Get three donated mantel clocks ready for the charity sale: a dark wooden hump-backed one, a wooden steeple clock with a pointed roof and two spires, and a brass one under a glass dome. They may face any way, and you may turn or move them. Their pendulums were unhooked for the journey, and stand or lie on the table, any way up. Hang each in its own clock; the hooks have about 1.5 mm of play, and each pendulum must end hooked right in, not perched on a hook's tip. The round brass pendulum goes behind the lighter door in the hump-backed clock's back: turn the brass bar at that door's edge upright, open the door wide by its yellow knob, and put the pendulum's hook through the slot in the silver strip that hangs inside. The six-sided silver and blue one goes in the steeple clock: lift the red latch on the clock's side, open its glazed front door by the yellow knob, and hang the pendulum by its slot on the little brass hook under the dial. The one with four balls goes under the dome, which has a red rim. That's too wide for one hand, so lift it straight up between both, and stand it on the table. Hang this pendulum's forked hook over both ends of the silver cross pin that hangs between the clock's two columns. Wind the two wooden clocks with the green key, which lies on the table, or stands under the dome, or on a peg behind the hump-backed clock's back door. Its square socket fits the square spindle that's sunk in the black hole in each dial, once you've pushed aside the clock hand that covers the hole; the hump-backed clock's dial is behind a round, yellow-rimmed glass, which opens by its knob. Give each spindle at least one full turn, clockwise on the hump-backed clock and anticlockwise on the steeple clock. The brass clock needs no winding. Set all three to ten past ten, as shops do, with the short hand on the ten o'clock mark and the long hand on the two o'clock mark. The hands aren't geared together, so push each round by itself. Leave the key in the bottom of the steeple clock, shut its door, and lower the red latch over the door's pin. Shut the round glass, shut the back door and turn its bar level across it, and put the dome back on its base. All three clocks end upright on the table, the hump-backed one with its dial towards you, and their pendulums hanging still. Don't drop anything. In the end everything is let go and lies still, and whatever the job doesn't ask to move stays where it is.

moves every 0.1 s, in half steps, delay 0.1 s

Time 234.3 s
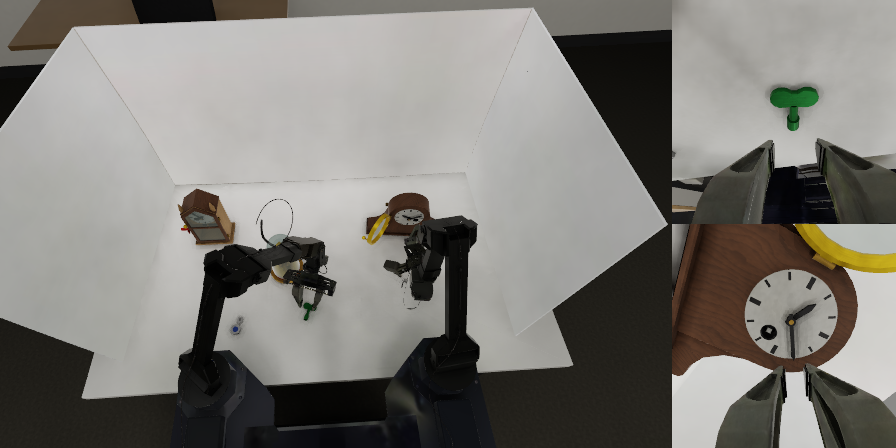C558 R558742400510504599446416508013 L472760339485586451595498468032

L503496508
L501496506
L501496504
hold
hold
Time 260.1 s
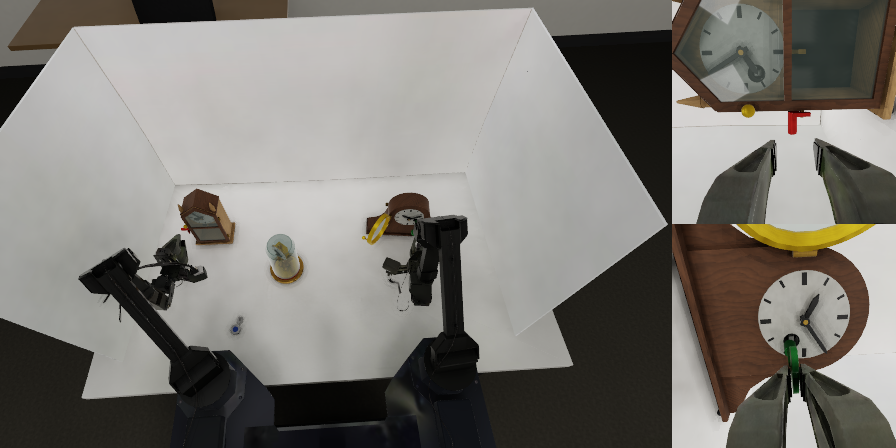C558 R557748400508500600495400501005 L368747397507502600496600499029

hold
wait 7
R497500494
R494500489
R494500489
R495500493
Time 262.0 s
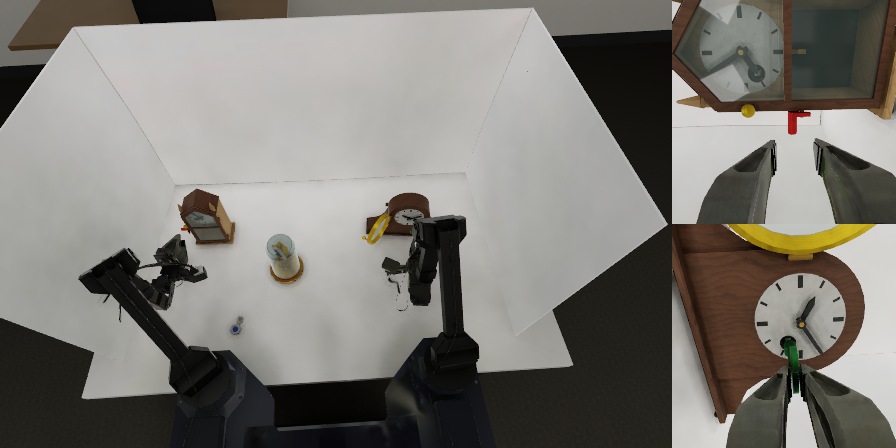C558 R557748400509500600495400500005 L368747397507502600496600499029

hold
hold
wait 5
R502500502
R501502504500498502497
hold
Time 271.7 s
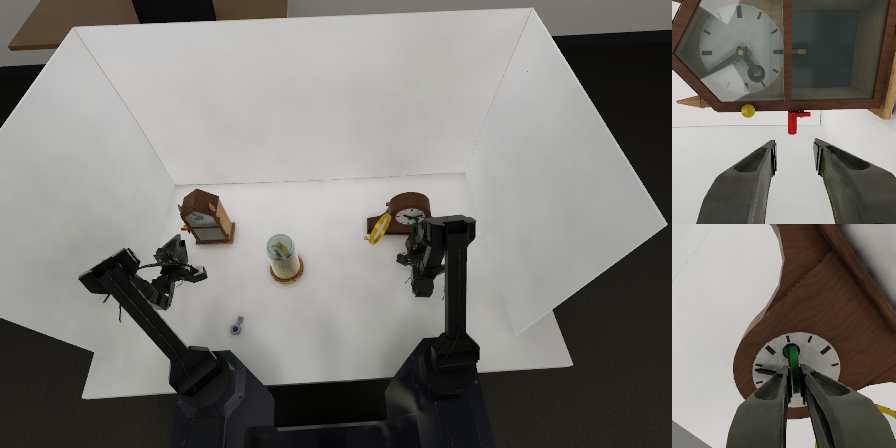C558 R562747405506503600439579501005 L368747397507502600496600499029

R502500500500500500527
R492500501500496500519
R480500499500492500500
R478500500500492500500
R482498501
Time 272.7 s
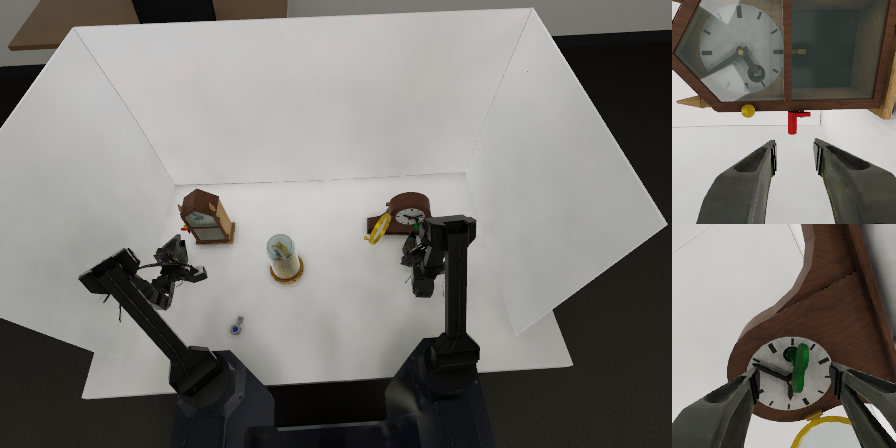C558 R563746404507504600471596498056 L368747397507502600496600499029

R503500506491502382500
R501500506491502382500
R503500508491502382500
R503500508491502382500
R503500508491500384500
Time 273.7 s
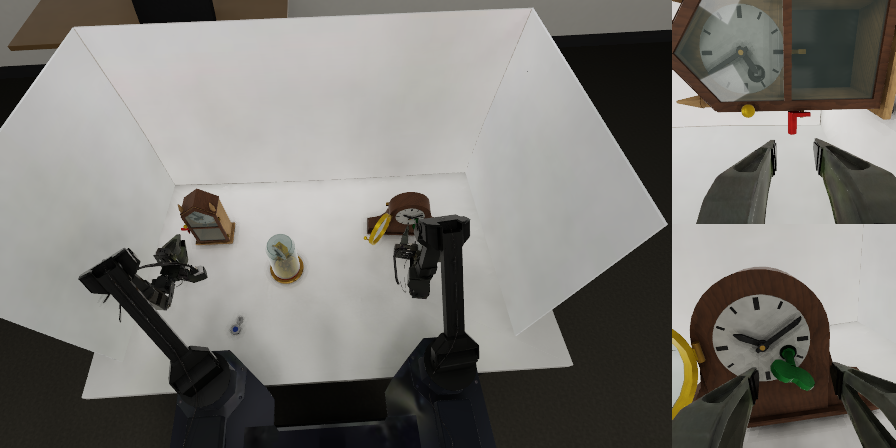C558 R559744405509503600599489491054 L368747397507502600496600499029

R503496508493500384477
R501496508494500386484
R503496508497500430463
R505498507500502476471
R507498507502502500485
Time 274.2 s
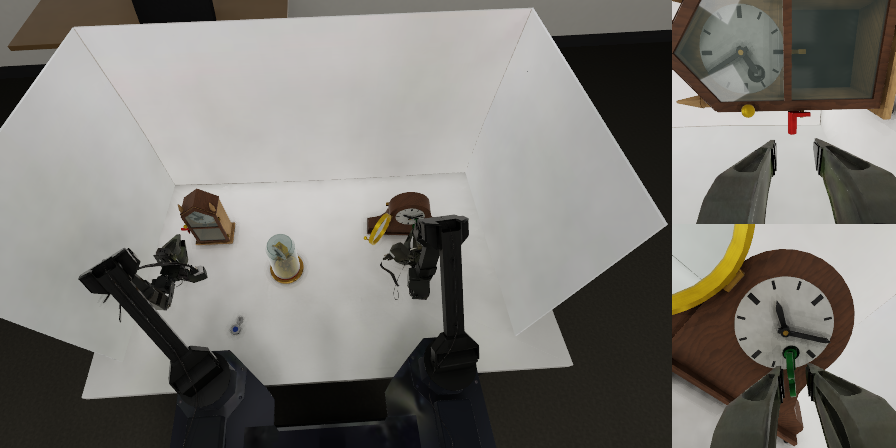C558 R557746405508501600560420496010 L368747397507502600496600499029

R505498507
R505498507
R505498507
R507500505505502542497
R505500505509502582497
R503500504510502602497
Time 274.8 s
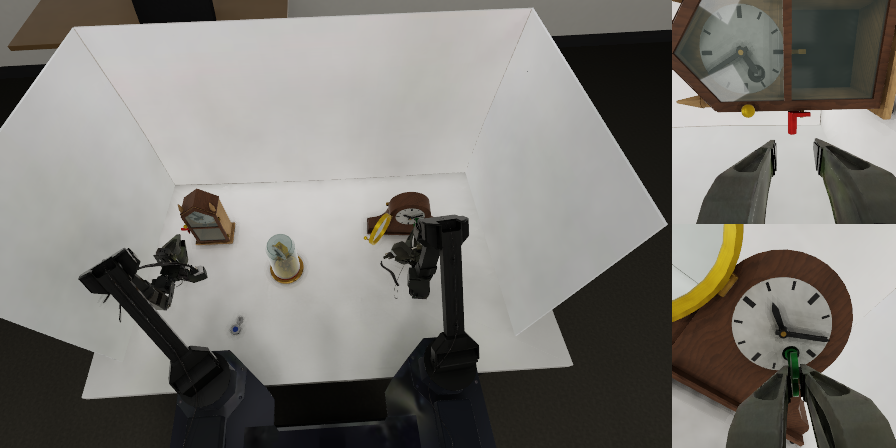C558 R557746405508501600572430494005 L368747397507502600496600499029

R502500502509502604497
R502498502509502604497
R502498502509500606497
R502500502509502606497
R500498500509500604497
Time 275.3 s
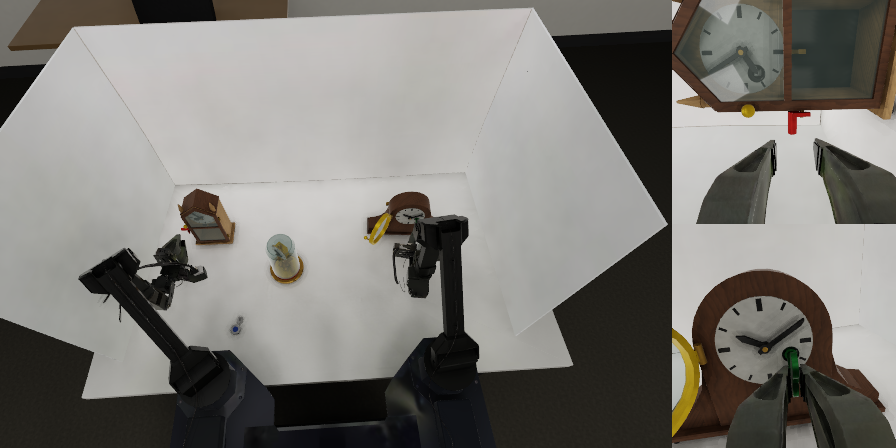C558 R559744406509501600599508491005 L368747397507502600496600499029

R498498500507500604497
R498500498507500604497
R502498498507500604497
R499498496506498602497
R500496498508498602497
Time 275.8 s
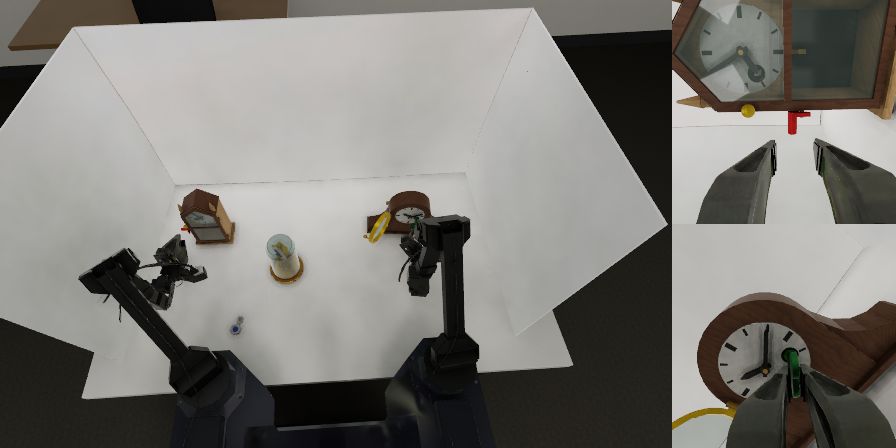C558 R561744406510502600559581492005 L368747397507502600496600499029

R497498496506498602497
R497496496507500604497
R499494496508500602497
R499494496508498602497
R499494496508498602497
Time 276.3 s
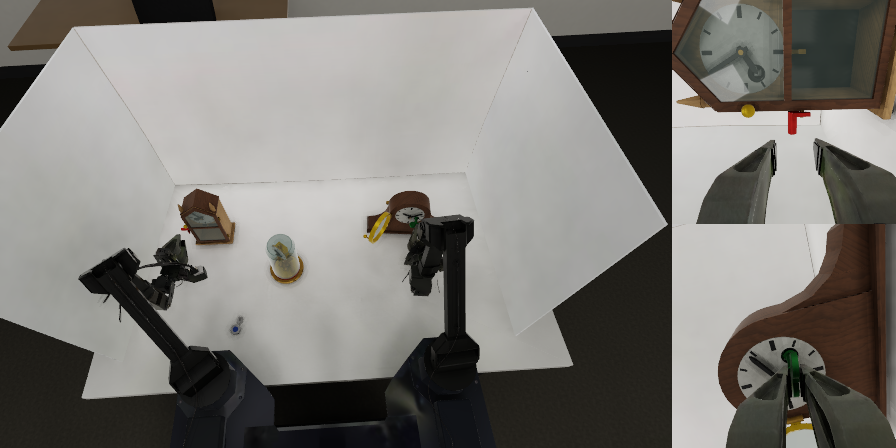C558 R563747406508504600477597498005 L368747397507502600496600499029

R499494496506498562497
R501494496502500522497
R501494496501500496497
R499494496499500484497
R499494496500500486497
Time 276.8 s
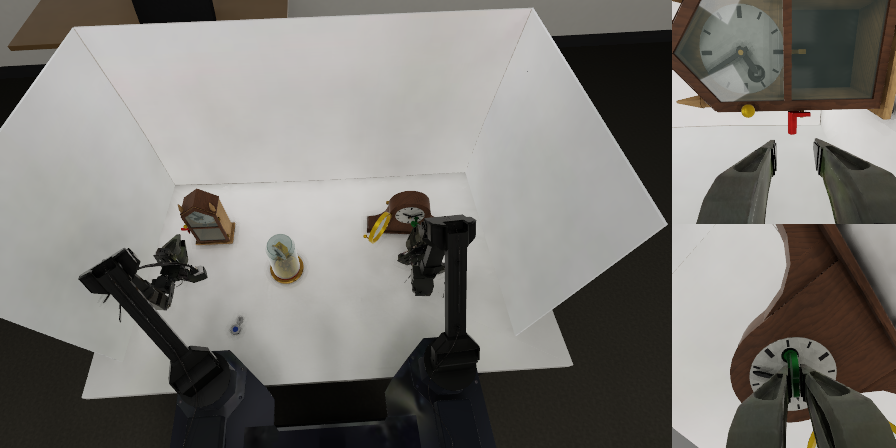C558 R563748406507504600446584500005 L368747397507502600496600499029

R499494496500500490497
R499496496
R499494496
R501496496
R501494496
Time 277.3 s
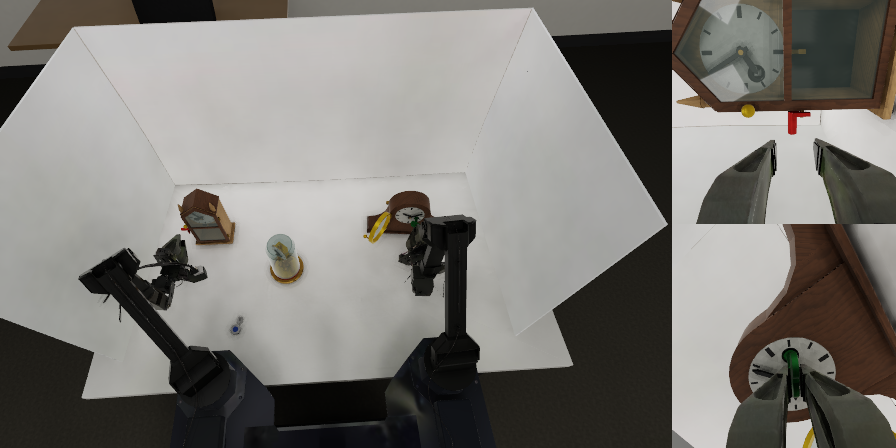C558 R563747406507504600449586500005 L368747397507502600496600499029

R501496496
R500496498
R500494500
R500496500
hold
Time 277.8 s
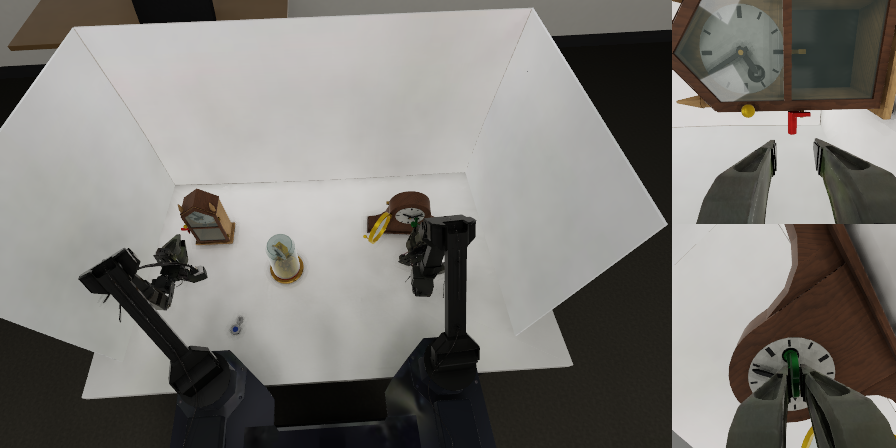C558 R563747405507504600451587500005 L368747397507502600496600499029

R500496500
R500496500
hold
hold
hold
R500496502
hold
R500496502
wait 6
R500498502500500502515
R500500500500500500515
R500506500498500500511
R500512498
R500514498
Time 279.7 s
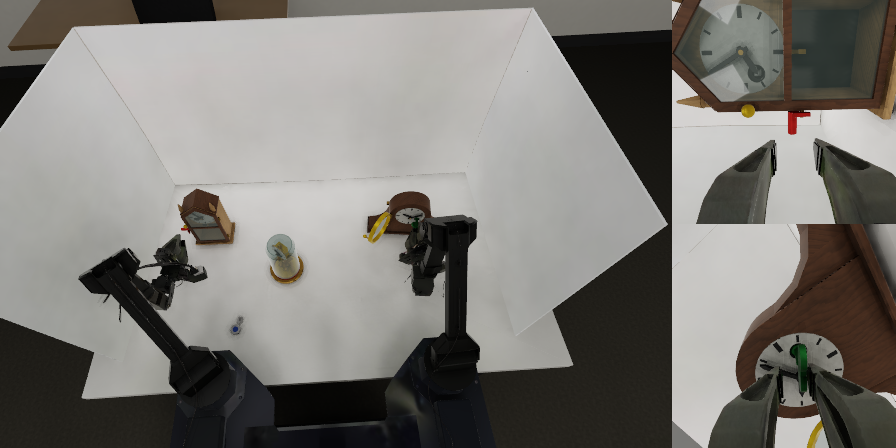C558 R563745406507502600451587502018 L368747397507502600496600499029

R500512498
R500510498
R500510498
R498508498
R500506498
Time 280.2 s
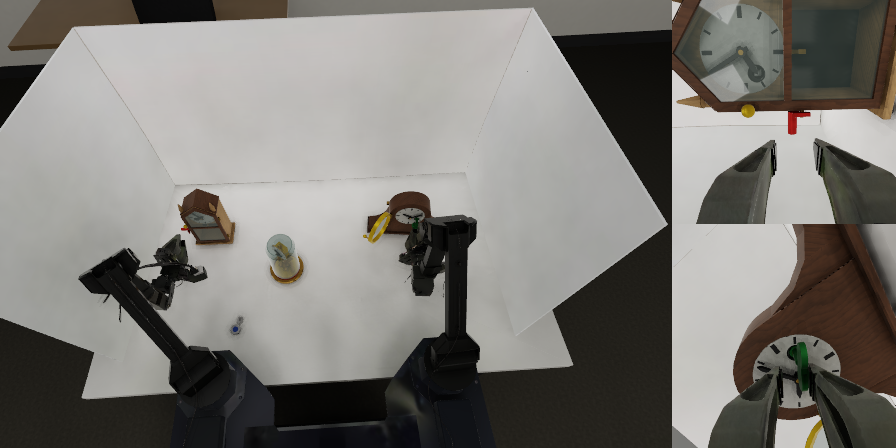C558 R563746405507503600451587501018 L368747397507502600496600499029

hold
hold
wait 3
R499500506506500501500
R496498511512502500500
R496494515516502499500
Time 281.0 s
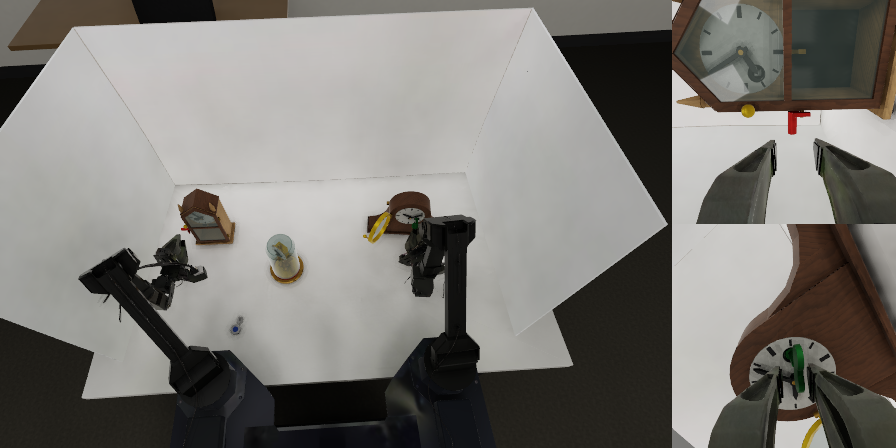C558 R563747405507502600451587502018 L368747397507502600496600499029

R496494511512500500500
R495494507506500499500
R497494505
R495494505
R495494505
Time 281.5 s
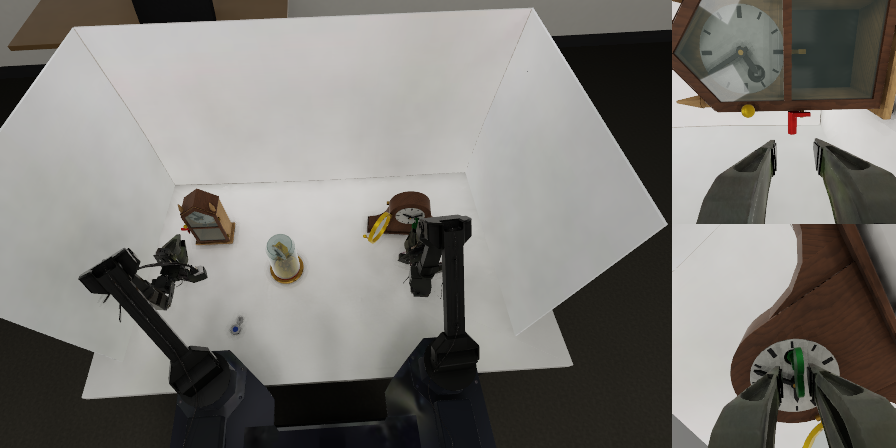C558 R563747406508498600451587506018 L368747397507502600496600499029

R495494505
R497494505
R498496502
R500496502
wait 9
R500498500500500502482
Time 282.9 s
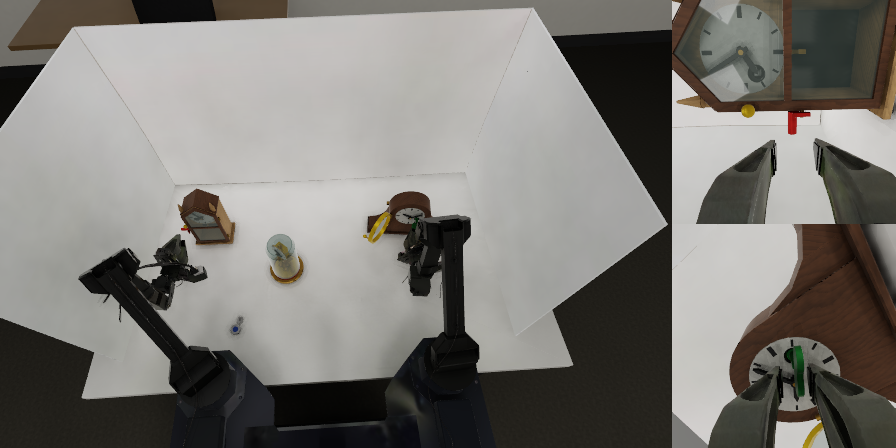C558 R562747407508497600451587506018 L368747397507502600496600499029

R500498500500500500482
R500498500500500500493
hold
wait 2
R500498498501500494497
R499500496500500488497
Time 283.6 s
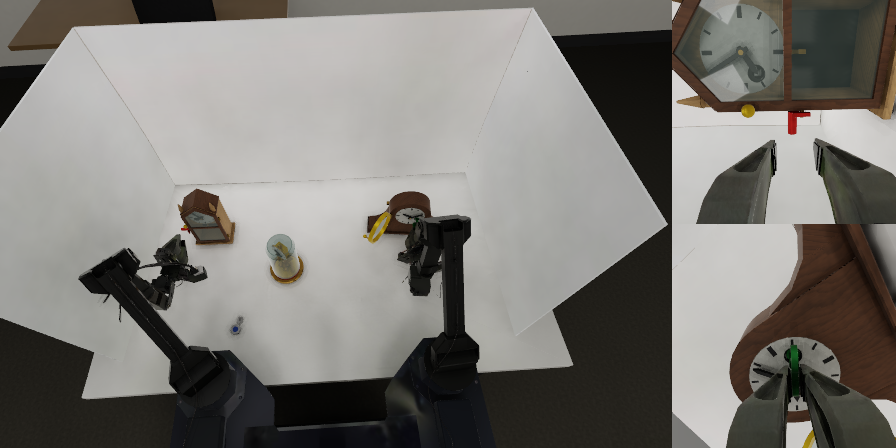C558 R562747407508497600452587506005 L368747397507502600496600499029

R499500494500500502497
R499500492501500516497
R500498490501500506497
R500500488500500488497
R498500486499500496497
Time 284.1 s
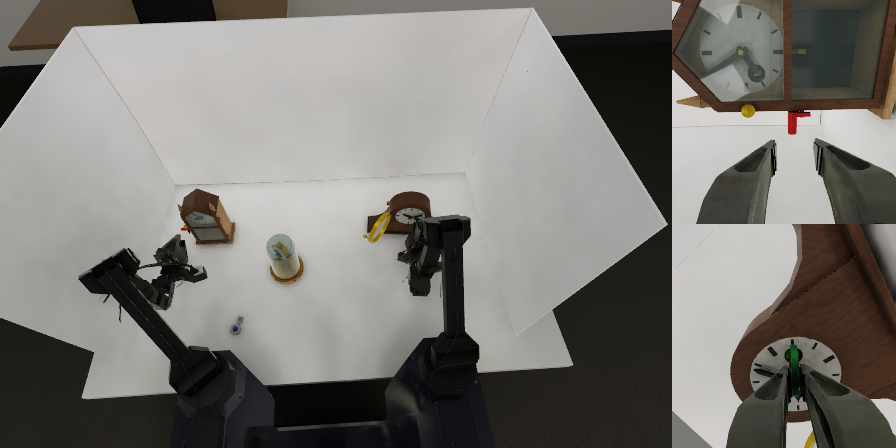C558 R562747407508497600451587507005 L368747397507502600496600499029

R498500488502498512497
R498500488501500504497
R498500488500500488497
R498502486501500496497
R498500486502498514497
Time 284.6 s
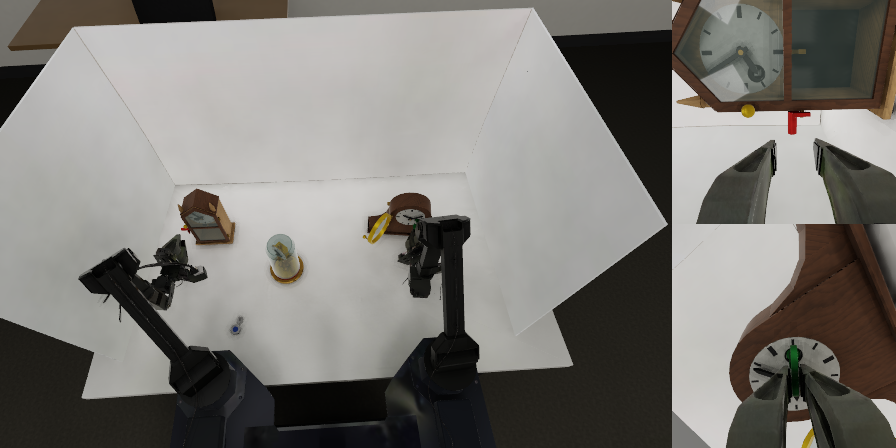C558 R562746405508497600453588507005 L368747397507502600496600499029

R498500486501498504497
R498502486498500488497
R498504486499500496497
R498502486502500512497
R496502487502498510497
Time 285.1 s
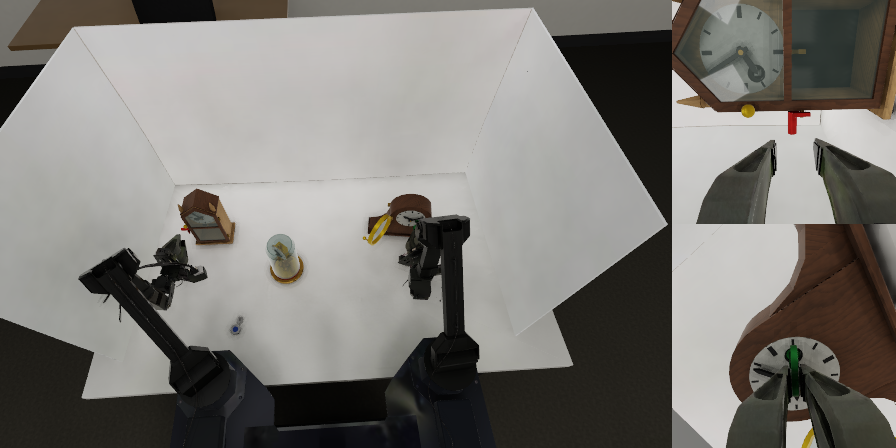C558 R562746404509497600452587507005 L368747397507502600496600499029

R496504487500498500497
R496506488
R498506490
R498506490
R498506490
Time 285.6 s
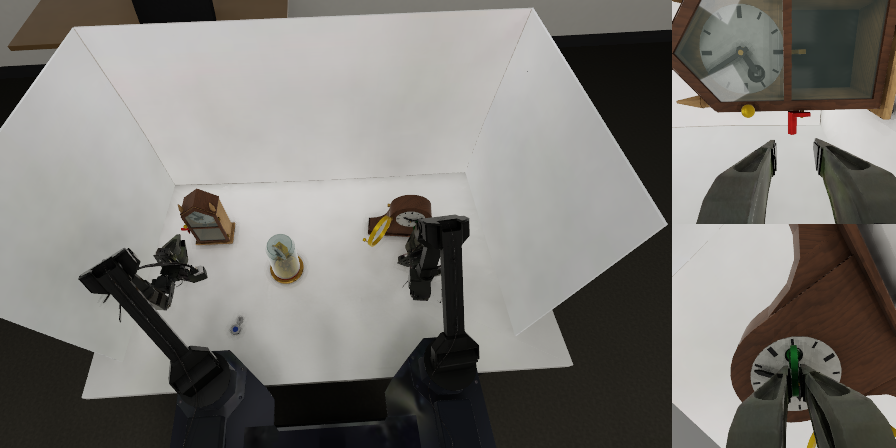C558 R562746403509496600450586507005 L368747397507502600496600499029

R499506492
R497504496
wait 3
R497500505
R497500509
R498500512
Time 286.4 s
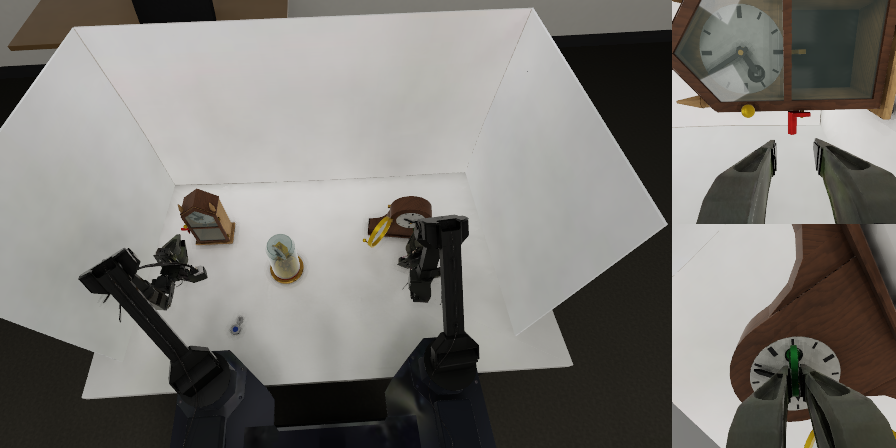C558 R562747402509497600451587507005 L368747397507502600496600499029

R499500518
R501498516500500500515
R498498512500500500515
R499498508500500500511
R504496510
